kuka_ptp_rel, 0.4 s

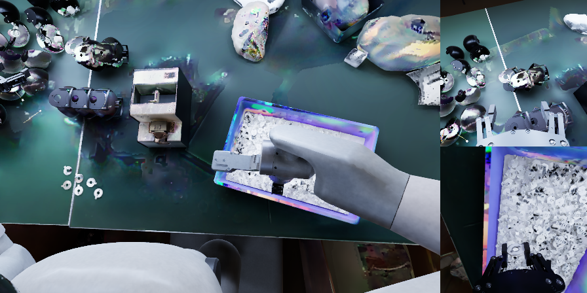R joints 70 68 -101 -130 22 63 40, 243 -209 92, 1 5 -100, 100 -9 0, 26. L joints -4 29 -32 -109 12 59 -65, 470 415 268, 79 -20 -57, -26 -97 -1, 71. Camera 147 -193 845, 22 16 -96, 3 -99 -16

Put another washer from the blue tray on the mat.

R: PTP_REL {A1 -5.11, A2 -14.10, A3 7.81, A4 -0.19, A5 29.13, A6 4.36, A7 -28.32}
R: GRIP(20.0)
